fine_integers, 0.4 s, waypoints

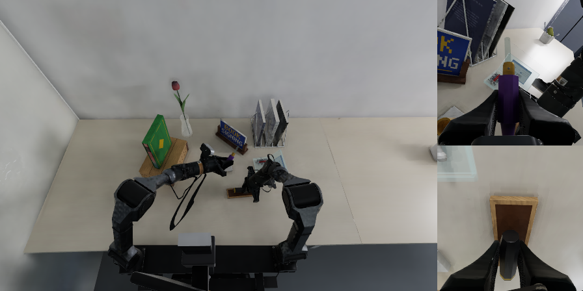R 284 -170 32, -3 37 -93, -100 -8 0, 22. L 365 -87 163, 36 -88 -30, -77 -46 44, 22. Camera -100 -24 1043, 53 -2 -85, -2 -100 1
28439,-17011,3189,-20966,19335,4031,2181,36504,-8671,16257,18851,-6896,9836,2199

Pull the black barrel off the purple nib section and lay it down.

28258,-16830,2818,-20968,19350,4159,40,36518,-8658,16246,18862,-6894,9839,0
